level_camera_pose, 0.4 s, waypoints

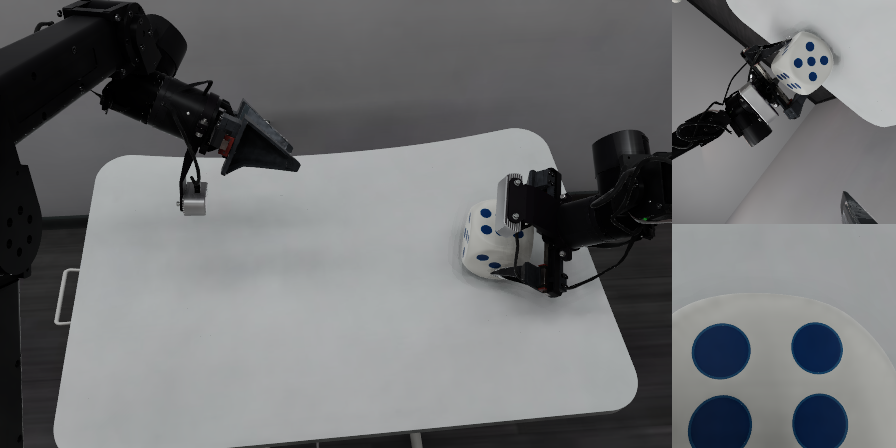R 229 677 421, -62 75 24, 18 -16 97, 83. L -58 504 431, 89 44 -15, -16 60 78, 82. Camera 714, 0 83 55, 100 0 0
R557669355438575524518484597083 L486626358589544485484560578082

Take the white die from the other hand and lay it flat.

R559668356438577511519502598083 L486626358589544485484560578083
